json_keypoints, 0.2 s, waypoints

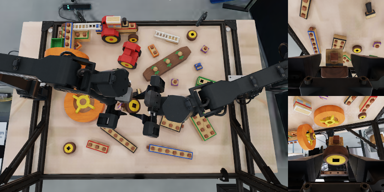R -94 8 251, 8 87 -49, -98 15 12, 51. L -88 40 234, -20 -46 -87, 97 -19 -12, 56. Camera -172 -22 805, 20 0 -98, -1 -100 0
{"right": {"points": [-103.3, -96.3, 309.6, -59.2, 2.6, 246.7, -129.2, 13.4, 255.1]}, "left": {"points": [-64.2, 95.4, 337.9, -50.9, 33.2, 229.4, -124.6, 47.3, 238.6]}}

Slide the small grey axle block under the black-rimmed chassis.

{"right": {"points": [-103.2, -96.3, 309.5, -78.9, 5.7, 249.0, -109.1, 10.4, 252.7]}, "left": {"points": [-65.9, 93.7, 332.7, -52.5, 31.6, 224.2, -125.9, 45.2, 233.4]}}
